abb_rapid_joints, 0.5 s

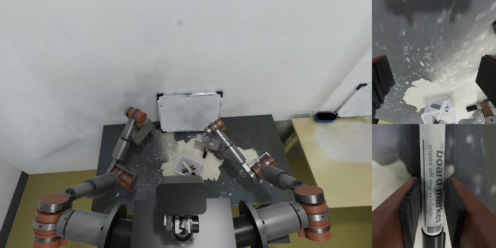R joints -54 89 67 -71 6 96 54, 520 -162 20, 19 -7 -98, -36 -93 0, 19. L joints -126 -103 103 -87 -7 119 -87, 520 212 142, 1 -14 -99, 79 -61 9, 72. Camera -132 -4 1270, 56 -2 -83, -3 -100 0
T_ROB_R: MoveAbsJ [-54.3,88.7,66.8,-71.5,6.3,96.3,53.8], vmax, fine, tool0;
T_ROB_R: g_MoveTo 19.0;
T_ROB_L: MoveAbsJ [-126.2,-103.3,103.5,-86.7,-6.6,119.1,-86.5], vmax, fine, tool0;
T_ROB_L: g_MoveTo 72.0;

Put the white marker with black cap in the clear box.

T_ROB_R: MoveAbsJ [-43.9,91.8,59.6,-71.6,19.2,106.5,40.3], vmax, fine, tool0;
T_ROB_R: g_MoveTo 6.3;
